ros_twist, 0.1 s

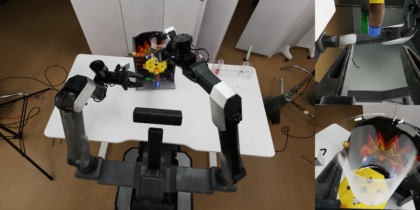R 453 24 348, 74 61 -28, 62 -78 -3, 73. L 328 99 256, -6 -100 3, 4 2 100, 60. Camera -163 -15 902, 50 3 -87, 8 -100 1

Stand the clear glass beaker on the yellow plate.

right_twist: {linear: {x: -0.007, y: 0.018, z: -0.013}, angular: {x: 0.04, y: -0.05, z: 0.00}}
right_gripper: {position: 0.032}
left_twist: {linear: {x: 0.000, y: 0.000, z: 0.000}, angular: {x: 0.00, y: 0.00, z: 0.00}}
left_gripper: {position: 0.060}
